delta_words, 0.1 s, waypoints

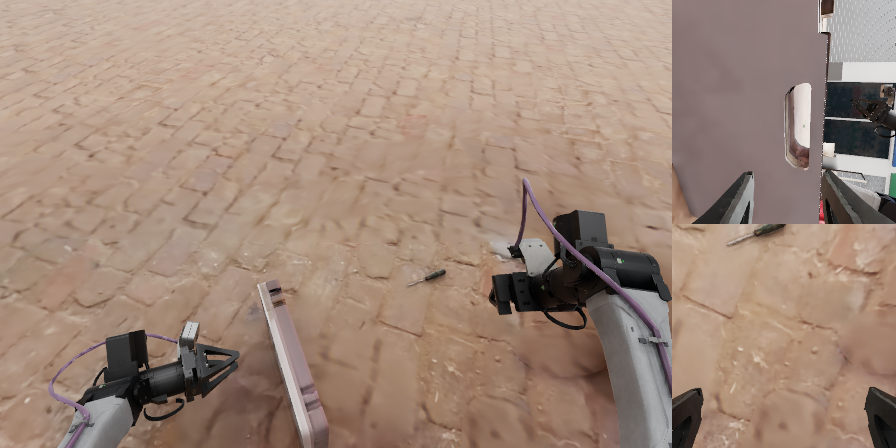R 355 566 368, -2 90 43, 100 0 6, 90. L -198 679 290, 88 24 41, 23 -97 7, 37. Camera 859, 1 71 70, 100 -1 0

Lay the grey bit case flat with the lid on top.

L right 19 up 9 away 5 tipaway 2 cw 1 tipright 8 close 1
